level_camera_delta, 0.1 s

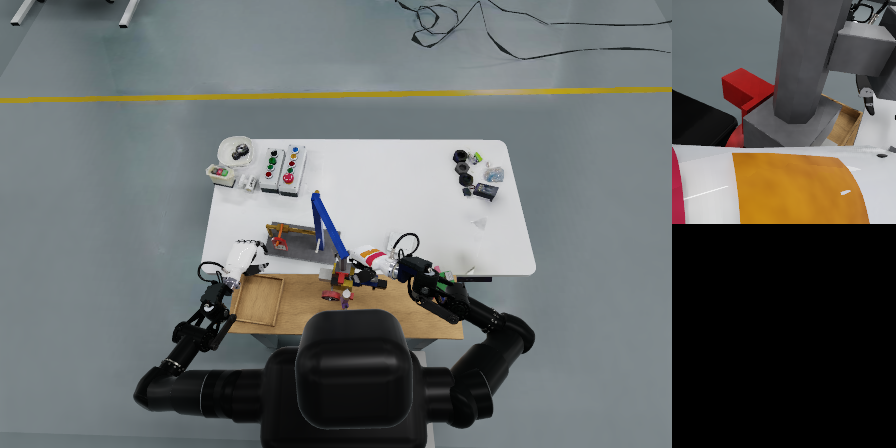R 16 1016 340, -82 43 -37, -45 -10 89, 20, tips -70 114 181, -80 164 200, -69 120 144, -87 119 134, -108 124 126. L -235 1127 430, 72 67 19, -10 -18 98, 34, tips -1 139 171, 4 196 183, 17 144 132, 32 153 122, 53 161 116. Camera 1237, 0 90 44, 100 1 0

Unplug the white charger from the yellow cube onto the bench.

R500500500500500500484i500500500 L509499489497502501506t500501500
